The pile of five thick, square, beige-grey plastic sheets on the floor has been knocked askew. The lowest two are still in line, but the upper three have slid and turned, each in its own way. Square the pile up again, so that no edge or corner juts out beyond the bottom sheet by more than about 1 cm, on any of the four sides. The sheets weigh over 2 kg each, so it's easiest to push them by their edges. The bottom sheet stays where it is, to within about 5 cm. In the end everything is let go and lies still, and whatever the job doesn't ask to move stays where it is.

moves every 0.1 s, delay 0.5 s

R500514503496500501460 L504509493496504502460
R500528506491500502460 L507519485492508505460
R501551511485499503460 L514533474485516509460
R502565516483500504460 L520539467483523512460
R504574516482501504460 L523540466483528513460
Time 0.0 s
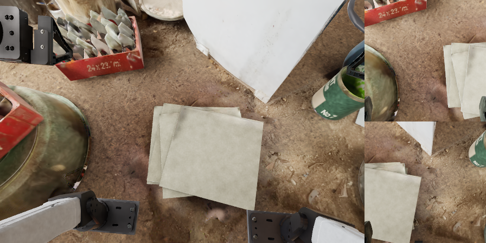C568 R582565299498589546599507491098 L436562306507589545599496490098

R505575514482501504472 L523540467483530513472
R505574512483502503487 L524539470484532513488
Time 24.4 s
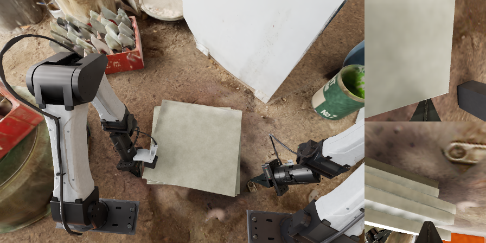C568 R557673266438579503527524407000 L451678270519577439489440421000

R508489533535470490500 L534493498499492487500
R507490535536471491500 L540491497499490485500
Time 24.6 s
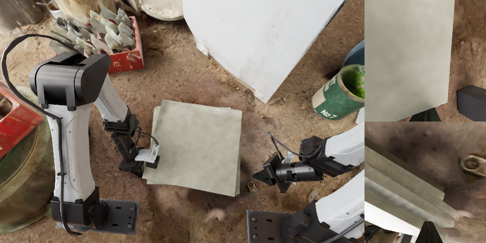C568 R559670269441580507541538417000 L453678269520577439489440421000

R506490538536471491500 L546490496499489483500
R506492541536471491500 L549488496498488482500
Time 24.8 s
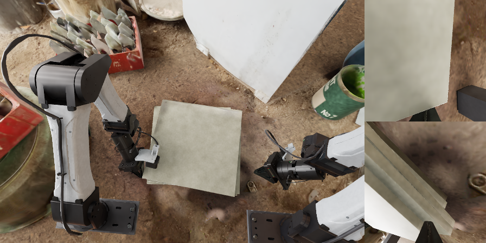C568 R560669273444582513554548431000 L453678269520577439489440421000

R505494544536470491500 L549486498498487481500
R506498547535470490500 L544487501498489481500
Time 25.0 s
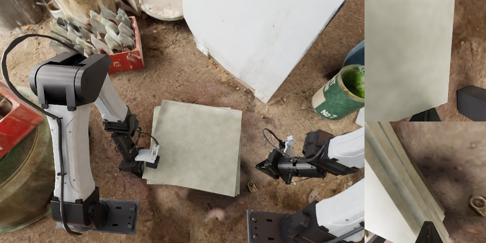C568 R561668278446582519565555448000 L453678269520577439490440421000

R505500547535470490500 L539487502499490482500
R505503547534470490500 L526491501500494488500
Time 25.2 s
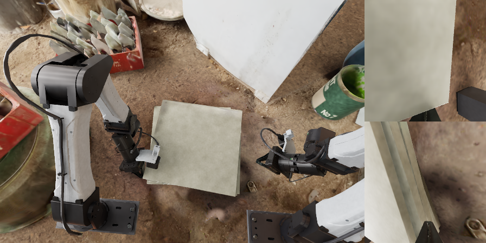C568 R562667283446580526574560468000 L454678269520577440490440420000

R504505547534470490500 L514496499500497495500
R503508546535470489500 L502498499501499498500
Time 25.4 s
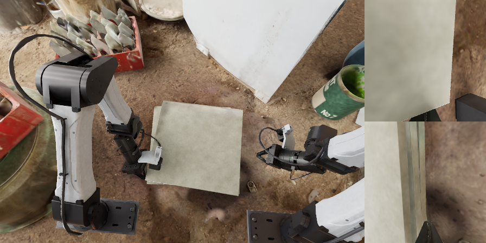C568 R563666288446578533579560489000 L456678267522577440491440421000

R501510545535471488500 L490500500501501502500
R499513543534471488500 L477492502
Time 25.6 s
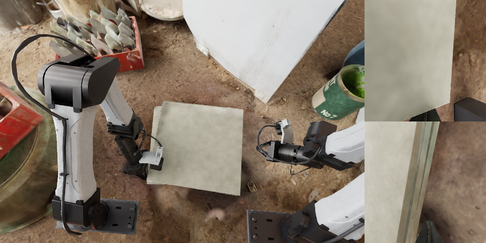C568 R564666295445574538582556511000 L457678267522577440492440421000

R498515541534471487500 L465485503501502501500
R498518540534471487500 L471488504503504501500
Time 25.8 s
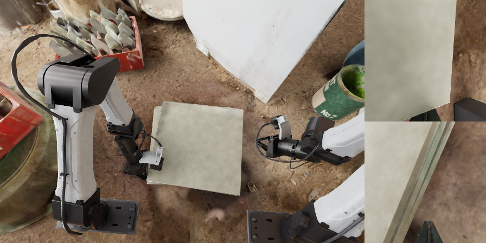C568 R564668302442570541582549531000 L457678267522576440492440421000

R497520538534472487500 L483493508506507500500
R496519533532475488500 L492496506505508500500
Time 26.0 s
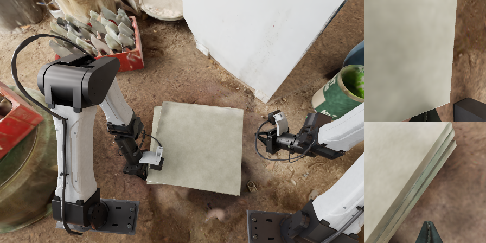C568 R565670308440566544578538549000 L457678267523576440493440421000

R495517528530477488500 L495496504504506500500
R495512521524481491500 L496497505505505501500
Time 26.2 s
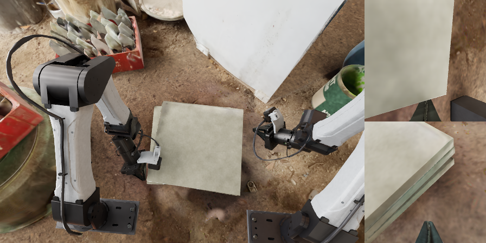C568 R564674314437563546572524565000 L454677266524575438495437422000

R496509518520485493500 L497497505505505501500
R498503514514490495500 L497498505504504501500
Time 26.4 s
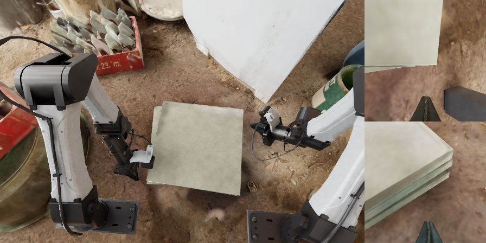C568 R564678320434559547563509577000 L450676266525575438497437422000

R499499510509494497500 L498500503502502500500
R500497508506497499500
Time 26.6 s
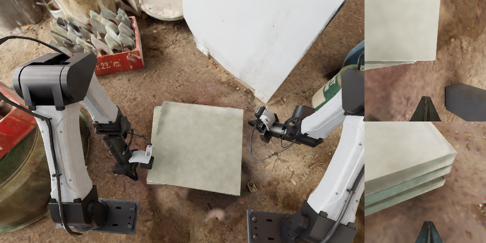C568 R563682324432556547553494585000 L449676266524575438495437422000

R501497508505498500500
R502498507504499500500
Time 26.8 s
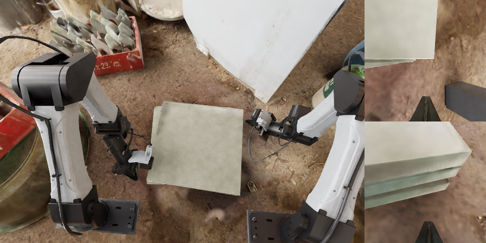C568 R562685326430555546545482588000 L449675267523576439494438422000

R501498507503499500500
R502498506
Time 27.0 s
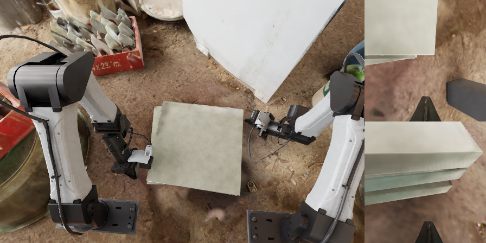C568 R561686327429554546540477589000 L448675267521577440493440421000

R501499504
hold
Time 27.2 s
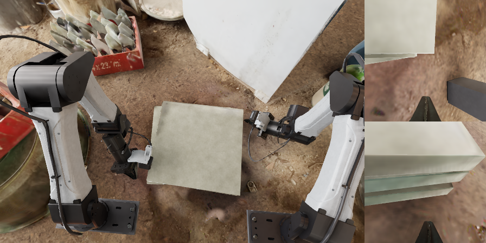C568 R561686327429553546539475589000 L448675267521577440492440421000

hold
hold
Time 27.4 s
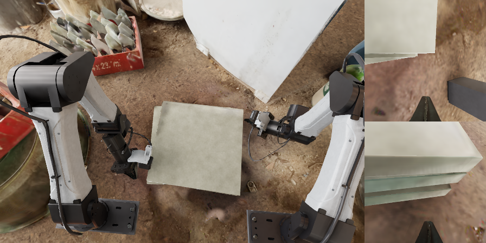C568 R561686328429553547539474588000 L448675268521577440492440420000

hold
hold
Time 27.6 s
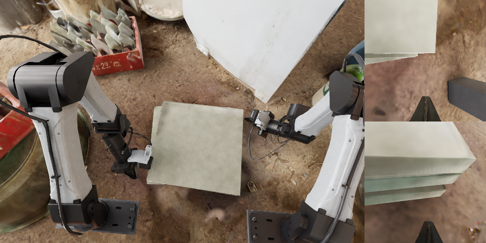C568 R562685329429552547538472588000 L448675268521577440492440420000

R495502502 L501495513500500501500
R489504503 L501491526501500503500
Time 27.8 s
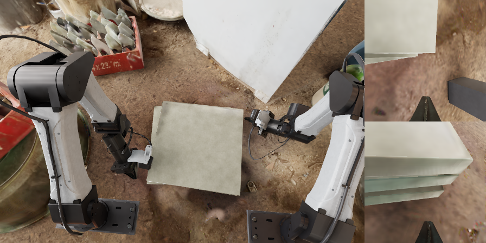C568 R562685329429552547538472588000 L448675268521577440492440420000

R485504503 L503485549503501506500
R486504501497501501500 L504483567506502508500
R487502499496500502500 L507482575508502510500
R486501496496500503500 L509482575509501510500
R477490497500494507500 L512483573510501511500
